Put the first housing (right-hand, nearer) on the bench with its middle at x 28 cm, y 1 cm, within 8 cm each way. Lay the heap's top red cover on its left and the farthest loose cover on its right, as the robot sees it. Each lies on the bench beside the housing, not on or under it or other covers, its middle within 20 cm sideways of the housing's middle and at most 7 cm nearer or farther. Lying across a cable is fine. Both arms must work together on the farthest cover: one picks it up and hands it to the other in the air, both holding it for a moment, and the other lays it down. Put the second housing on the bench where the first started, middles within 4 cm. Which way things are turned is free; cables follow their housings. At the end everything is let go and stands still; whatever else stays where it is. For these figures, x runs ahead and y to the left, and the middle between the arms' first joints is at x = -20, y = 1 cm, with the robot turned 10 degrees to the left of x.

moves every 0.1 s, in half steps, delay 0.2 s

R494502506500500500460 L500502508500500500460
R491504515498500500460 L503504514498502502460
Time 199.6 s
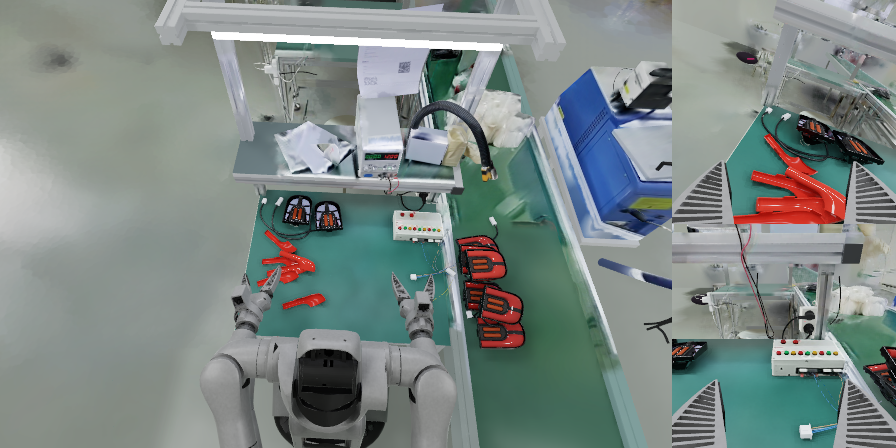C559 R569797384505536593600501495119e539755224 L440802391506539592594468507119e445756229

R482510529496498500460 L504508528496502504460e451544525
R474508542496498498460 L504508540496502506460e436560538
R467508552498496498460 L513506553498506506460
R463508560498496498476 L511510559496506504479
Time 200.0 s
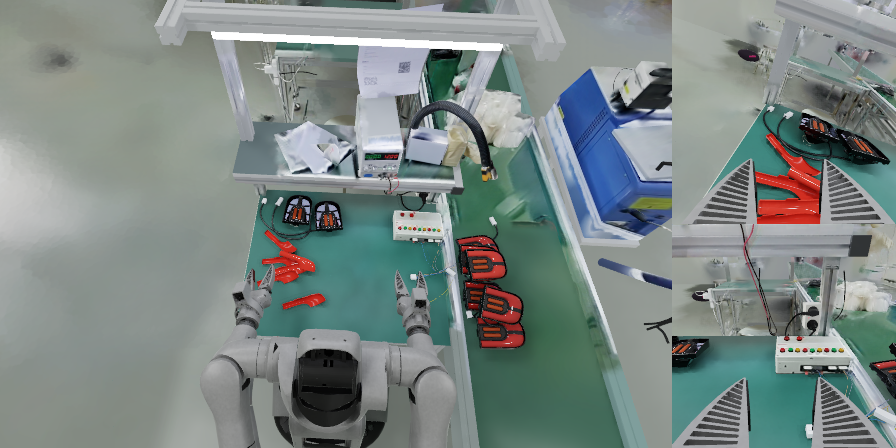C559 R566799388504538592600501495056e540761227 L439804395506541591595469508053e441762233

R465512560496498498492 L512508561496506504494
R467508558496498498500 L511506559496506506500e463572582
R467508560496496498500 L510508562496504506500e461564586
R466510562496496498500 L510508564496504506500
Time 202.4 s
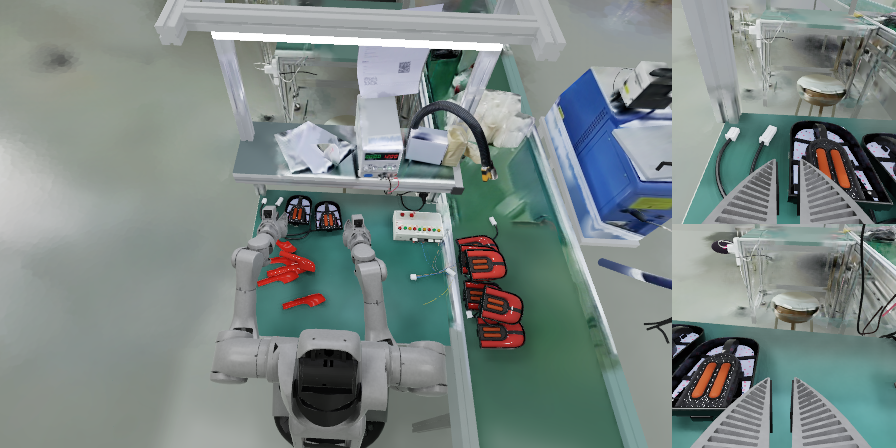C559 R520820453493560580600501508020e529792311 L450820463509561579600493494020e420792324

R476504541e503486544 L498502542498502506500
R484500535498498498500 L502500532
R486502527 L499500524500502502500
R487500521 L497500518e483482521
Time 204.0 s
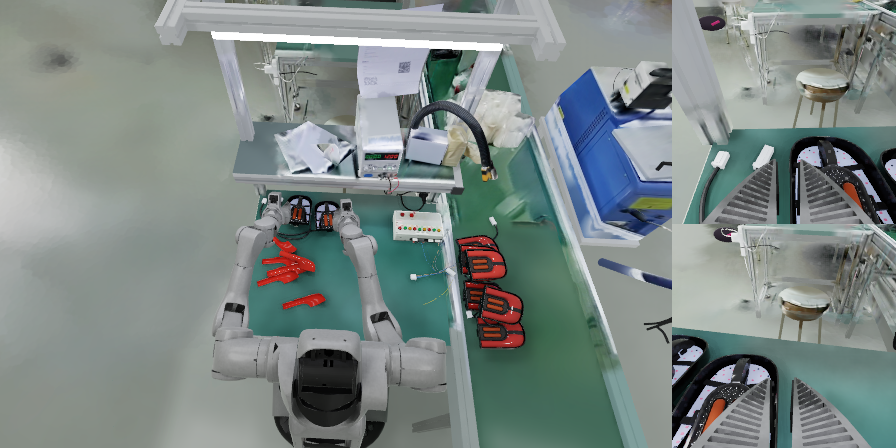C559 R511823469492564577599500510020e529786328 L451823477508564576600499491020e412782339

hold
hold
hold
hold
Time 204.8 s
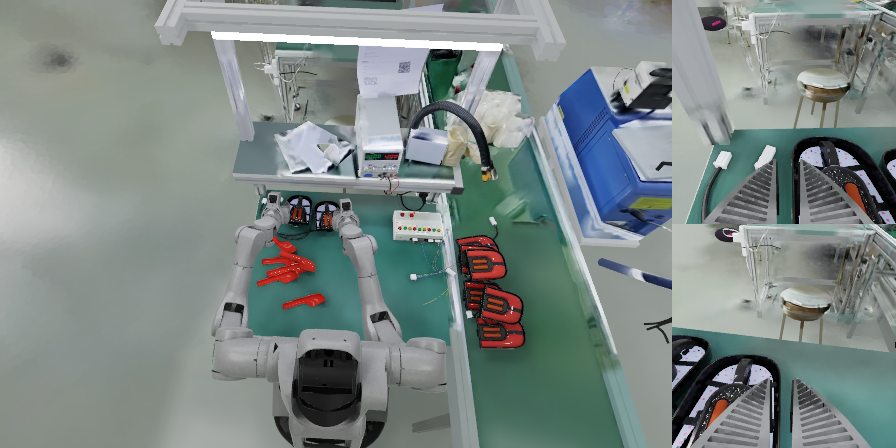C559 R510823469492564576599500511020e529786328 L450823477508564576600499491020e411782340

R499526512 L503528514498502500500e484486509
R499528512 L499528514e483484511
R499524512500502500500 L493524514
R499520512e521504509 L497520512
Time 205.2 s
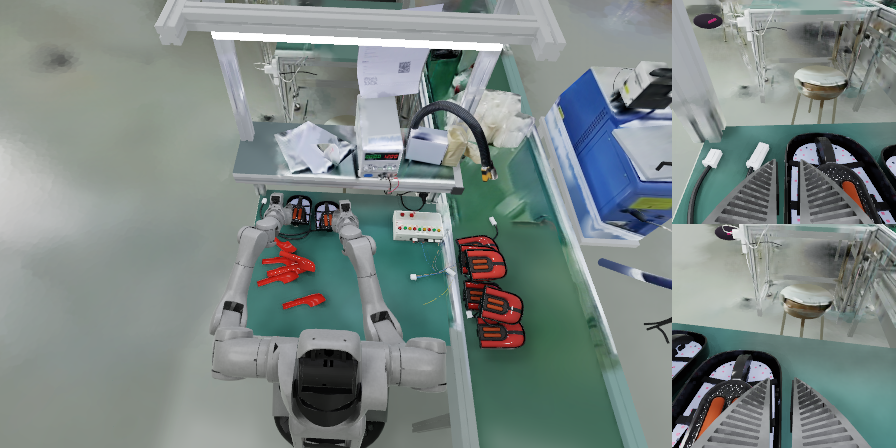C559 R510828470491564576599500511020e530786328 L452827478509565576599499490020e410780341

R501514512e525506509 L499516510
R511512509 L494510508
R508508504 L494508506
R502504502500502500481 L494504504502500502480
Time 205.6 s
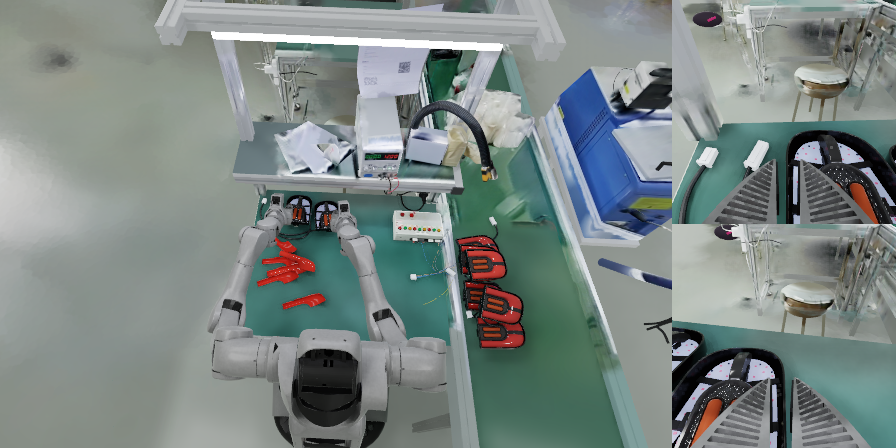C559 R509831472492564576599501510019e532786330 L452831480509565576599498490020e410779342

R502502502500500500481 L496502502502500502480
L496502500
hold
hold
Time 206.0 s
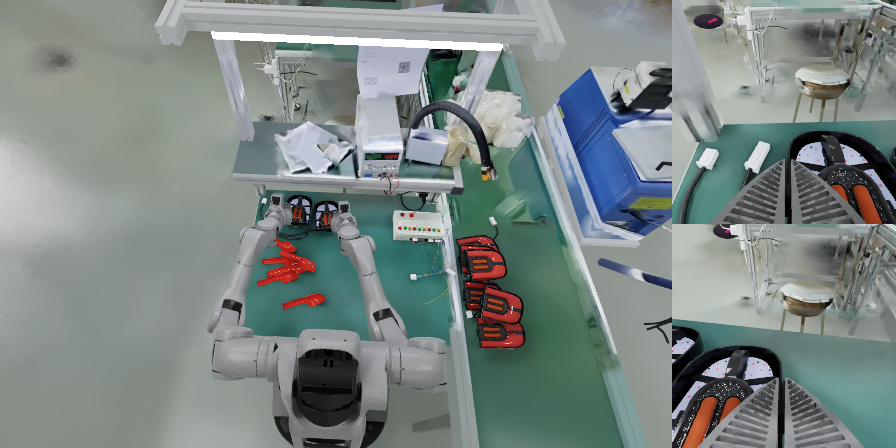C559 R509832472492564576599501510003e532786330 L452831481509564576599499490002e409779342

hold
R502492500 L498496498
R502486500 L498490498
R500476502 L498478500e490488509
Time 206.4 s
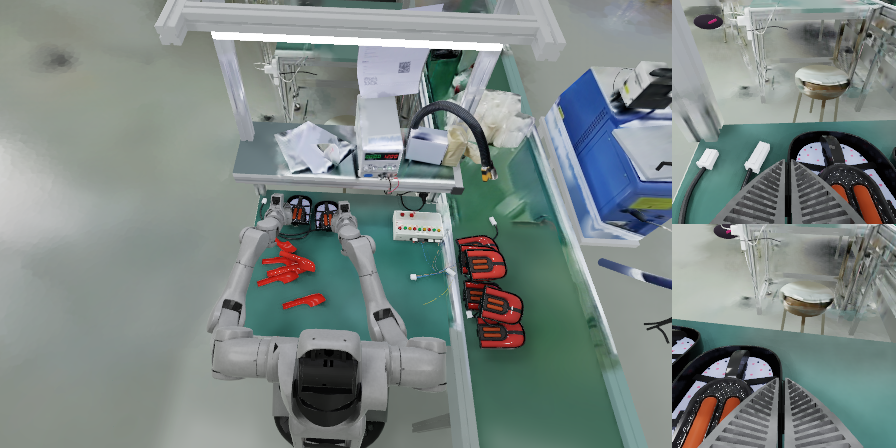C559 R509832472492564576599501510002e533786330 L452831481509564576599499490002e409779342

R500468504e509498512 L500468502e491486511
R500470504e513500511 L500468504
R504476504 L502476504
R502486502 L504486502
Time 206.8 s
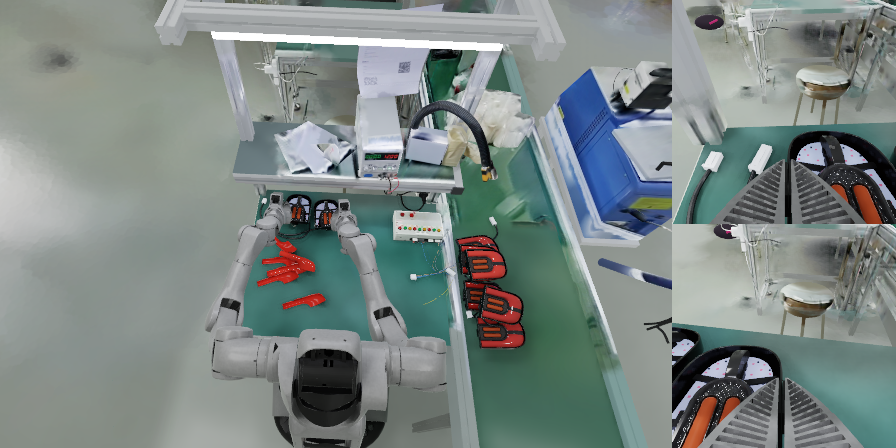C559 R509829472492565576599501510002e533786331 L451828480508565576599500490002e408778342

R498492500 L506490502
R498496500 L506494500
R498496500 L506494502
L506494500
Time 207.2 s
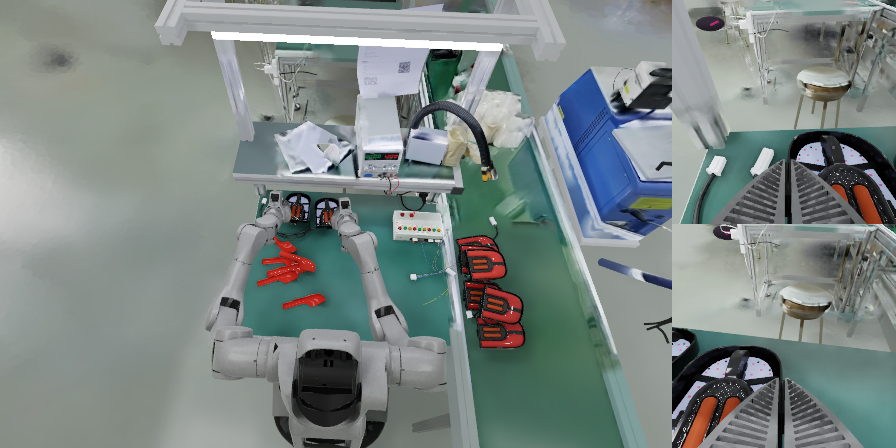C559 R510827472492564576599500510002e534786332 L451826481508564576599500490002e408777343

L506496500
L504496502
hold
hold
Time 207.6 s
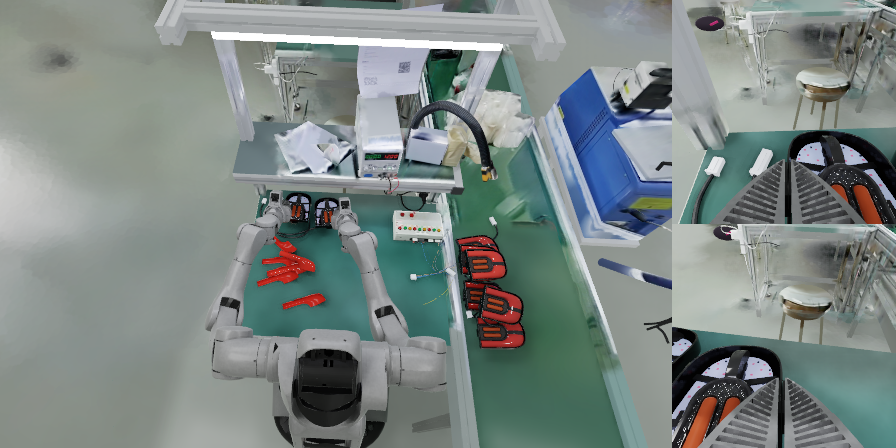C559 R509826472492564576599500510002e534786332 L451826481508564576599500490002e408777343

hold
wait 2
R504500494
R507500488500502500498
R518506469 L500500498
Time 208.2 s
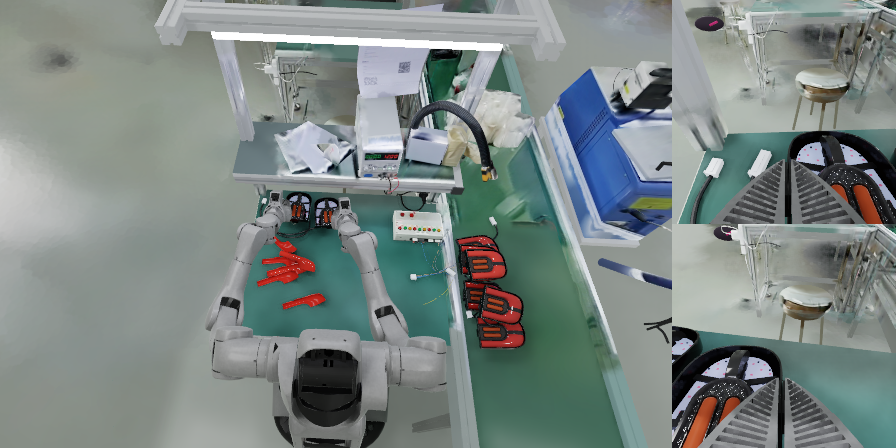C559 R509826472492564576599501510002e534786331 L452825481508564576599499490002e408777343

R525510452500504500498 L502500498
R535512440500506500498 L512500497e496494504
R538514432e523530447 L524500495e498496506
R538514430498504500498e527528448 L528496496
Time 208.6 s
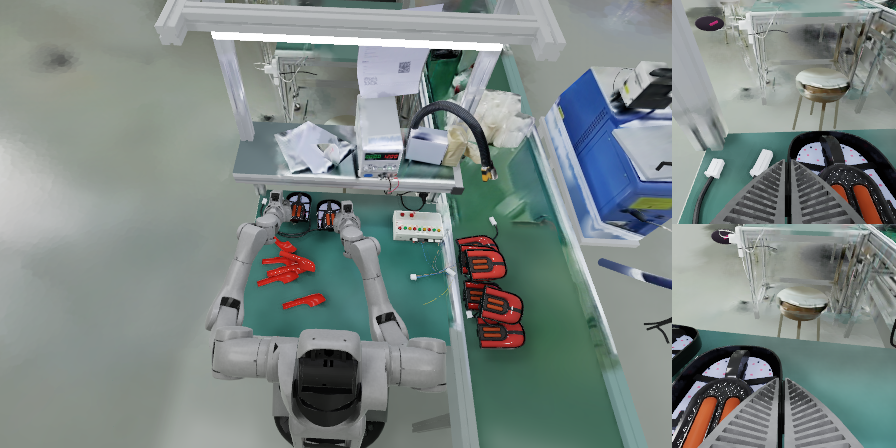C559 R513824466493563577600501508002e534789326 L452826480508565576599499490002e408777343

R542514433498506498498 L536494496
R540514432498506498498 L548496493
R536512430 L548496491
R536512430498504500498 L548498491
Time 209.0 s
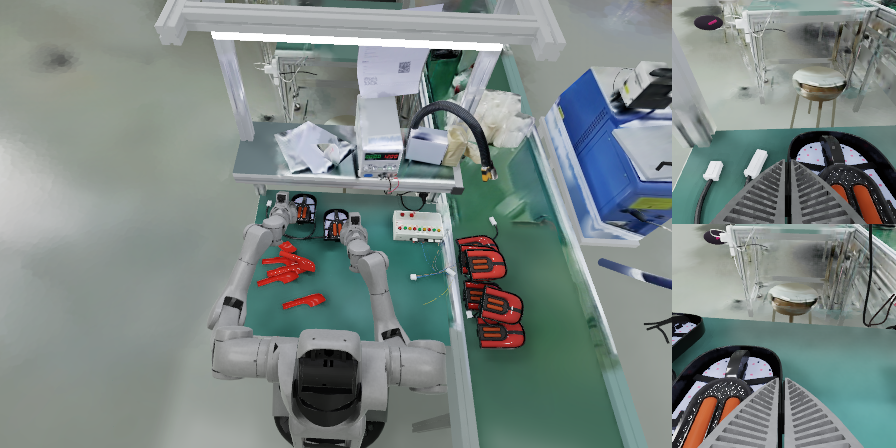C559 R520825454496563578600501505002e538794316 L458826479508565576600500490002e410778344

R538512430498506500498 L546498491
R536514428496506500498e523514441 L544498491
R534514430e529512442 L542496492e519504509
R542512433498504498498 L542496492e521502509
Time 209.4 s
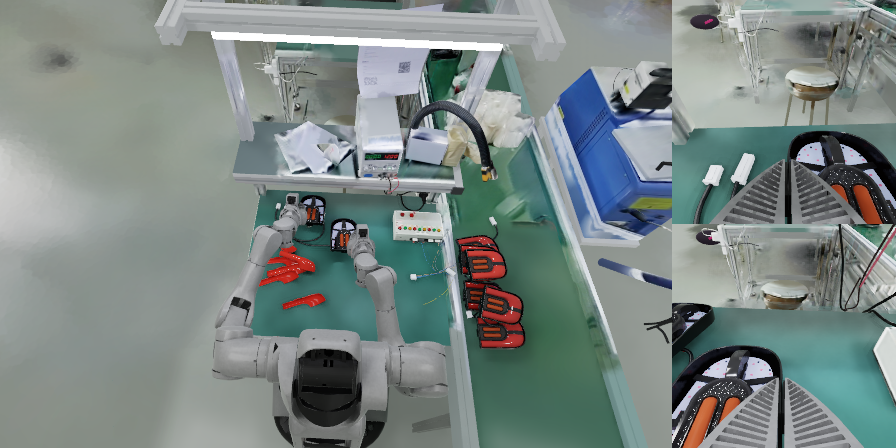C559 R527825441498563577600502501002e540796304 L468826477509565576599499490002e416780345

R538510430498504498498 L544494495
R532512430498504498498 L544496495
R528512438498504498498 L536496496
R523510455 L522496499
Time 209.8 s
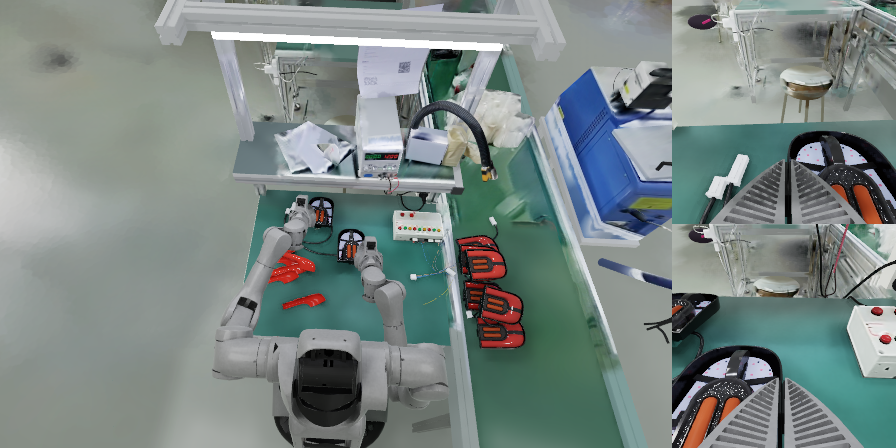C559 R534825429501564577600501498002e544798293 L477826475509565576599499489002e420781346

R518512465500504500498e526500460 L516502499
R514514469e528500462 L510508499
R516516471 L508510500
R509512479 L504508500
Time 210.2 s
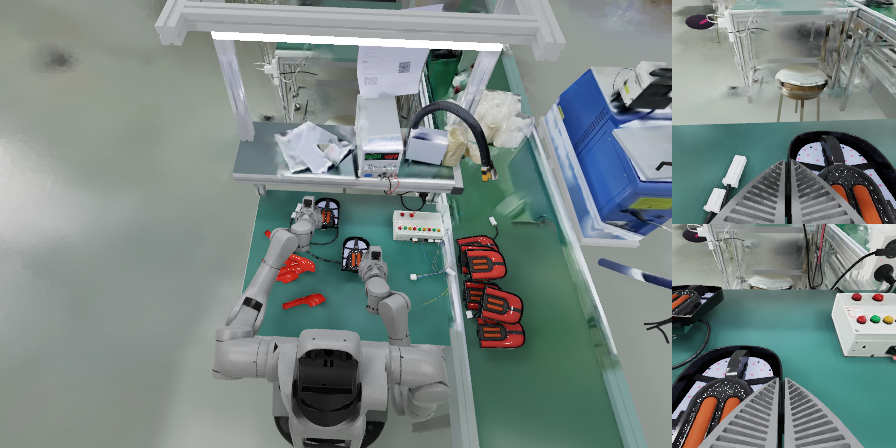C559 R538826421503563577600501496002e547798285 L482827474509565576599499489002e423782346

R503514488 L500510502e514508495
R502516494 L496512502e512508493
R504518494 L502514498
R504518494 L500512498
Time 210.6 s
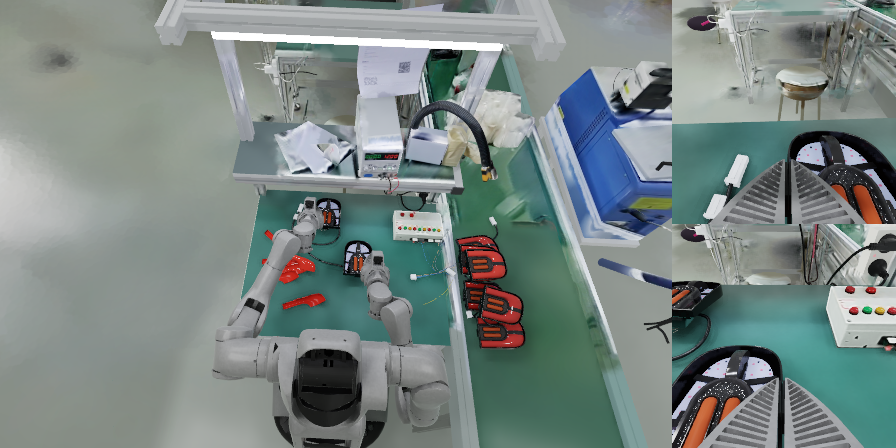C559 R540828418503563577600501496002e550798280 L483828474508564576599499490002e425783346

R504518494 L500510500
R502518496 L498512502
R502518496 L496510502
R502512496498502500514 L494506502500500500514
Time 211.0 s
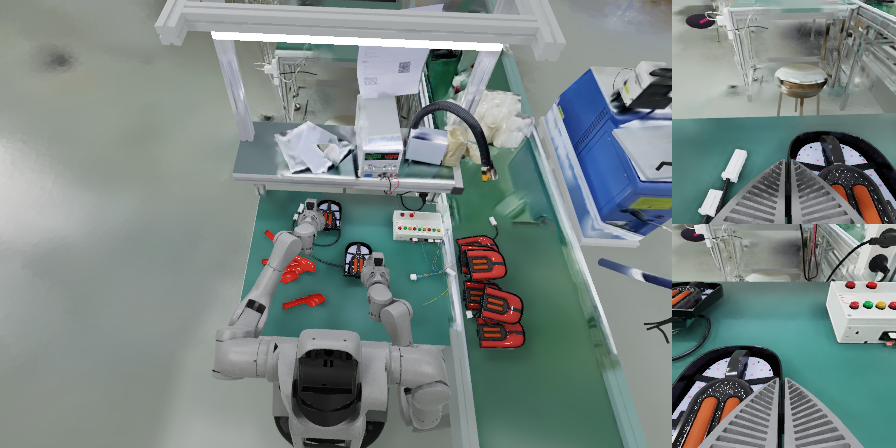C559 R540830417503563577600501496002e551797278 L484830474509565576599499490002e425784345

R502508496498502500512 L496502502500500500512
R502506496498500498509e512500499 L496502502500498500510
R504506496e516500499
R502504500 L496500502
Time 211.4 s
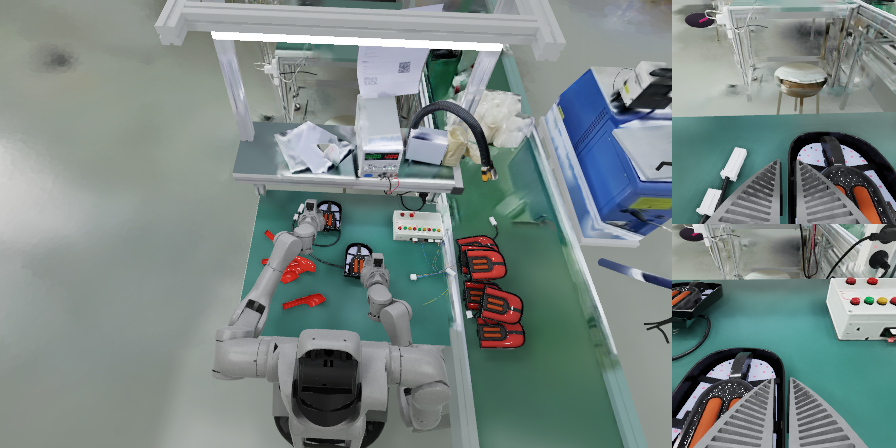C559 R540831417503564577600501495012e552797278 L484831474509565576599498490013e425784345

L494500500
L494500500
hold
hold
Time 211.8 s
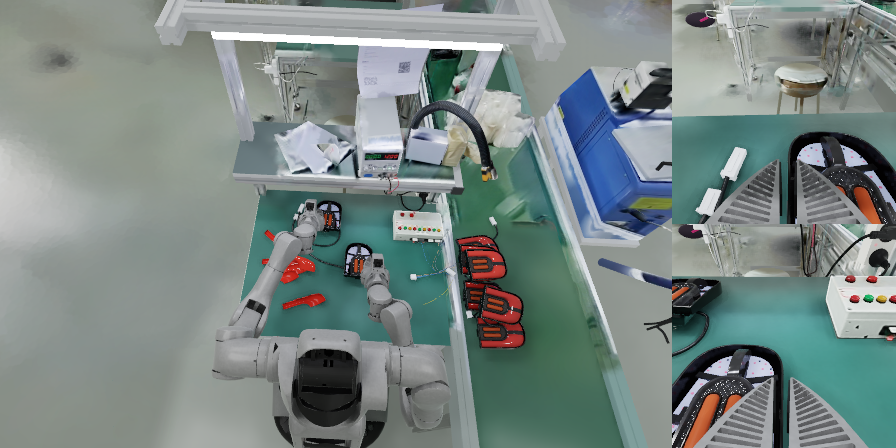C559 R540832417503564577600501495013e553797278 L484831474509565576599498490013e425784345

hold
hold
hold
R500492496 L500492496
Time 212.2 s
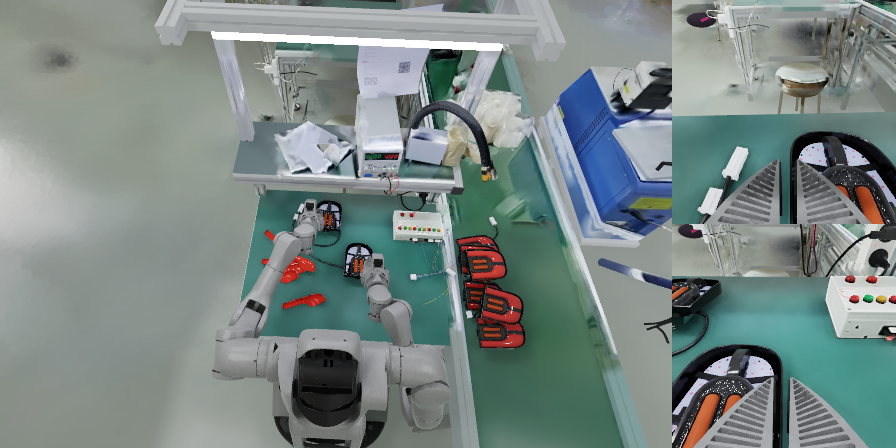C559 R540832417503564577600500495013e553797278 L483831474508565576600499490013e425784345

R500484492 L500484492
R495466488502498502500 L501470480500504500500
R491454482 L500460470
R475462483502490502523 L486464461500508500532
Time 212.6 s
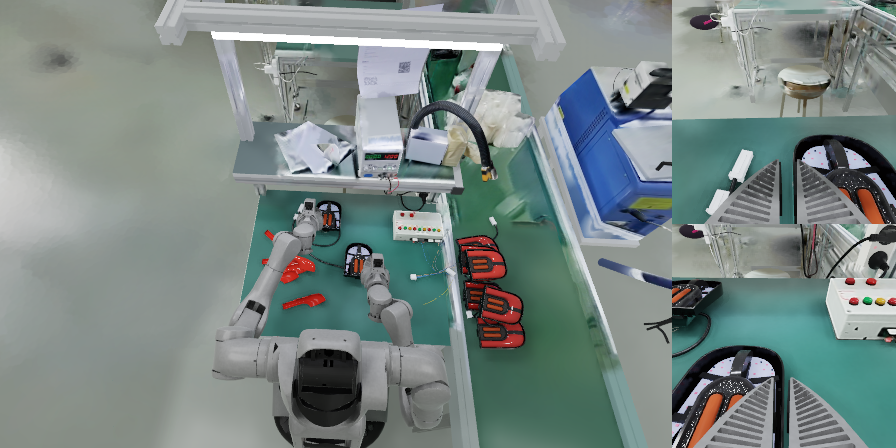C559 R540830416503564577600501496013e553797278 L482828473508564576600499491013e425784344

R457472490502482502523 L479470455500512498532
R446482499504474502514 L465480452500516498517
R436484508506470502500 L459488450500520498500
R434488510506468502500 L455494447502522500500
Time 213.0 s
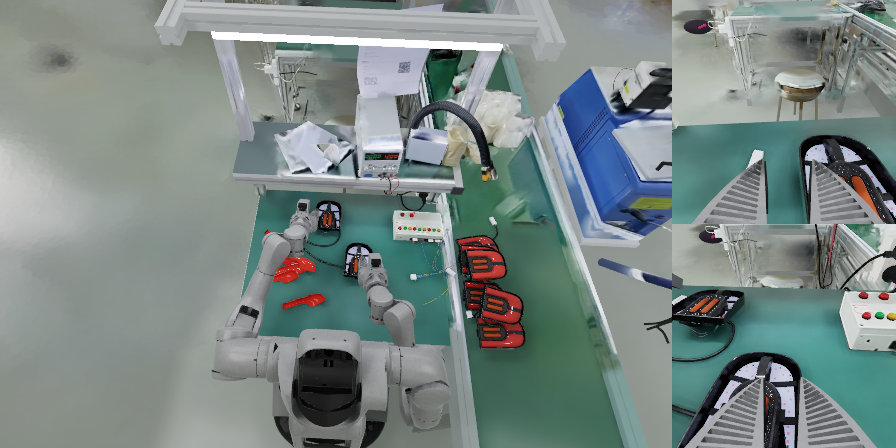C559 R533823414494563578600502505034e554797279 L478820466512563577599498486043e419785339

R432490510506468502500e584496533 L457498444502520500500
R432490510506470502500e586492539 L458502440500520500500e395450444
R439490512506470500500 L462506436500520500500e394436438
R439490512506470502500 L454506439502520500500
